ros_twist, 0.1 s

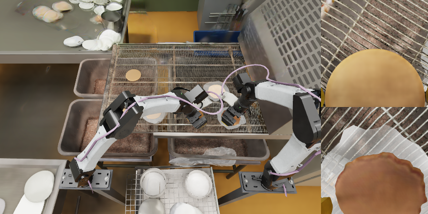R 300 -275 26, 8 10 -99, 74 -68 -1, 92. L 305 -100 13, 25 -37 -89, -83 -55 -1, 93. Camera -160 38 845, 52 3 -85, 2 -100 -2

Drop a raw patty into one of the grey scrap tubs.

right_twist: {linear: {x: 0.002, y: 0.000, z: -0.013}, angular: {x: 0.00, y: 0.00, z: 0.00}}
right_gripper: {position: 0.093}
left_twist: {linear: {x: 0.000, y: 0.000, z: 0.000}, angular: {x: 0.00, y: 0.00, z: 0.00}}
left_gripper: {position: 0.093}
